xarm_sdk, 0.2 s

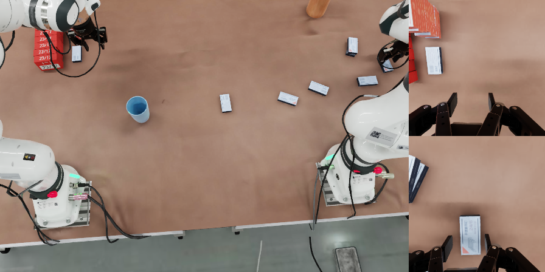R 408 -796 32, 0 0 -100, 14 -99 0, 58. L 514 387 117, -2 -1 -100, 3 -100 1, 58. Camera -277 4 1184, 34 -2 -94, -8 -100 -1
right.set_servo_cartesian([408.3, -796.2, 32.2, 179.8, 0.1, 7.9])
right.set_gripper_position(556)
left.set_servo_cartesian([513.7, 387.3, 117.1, 179.3, 1.2, 1.8])
left.set_gripper_position(555)

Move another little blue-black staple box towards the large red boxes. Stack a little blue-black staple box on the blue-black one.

right.set_servo_cartesian([408.4, -796.1, 32.2, 179.8, 0.1, 8.0])
right.set_gripper_position(554)
left.set_servo_cartesian([491.7, 349.3, 120.9, 180.1, 0.0, 2.7])
left.set_gripper_position(547)
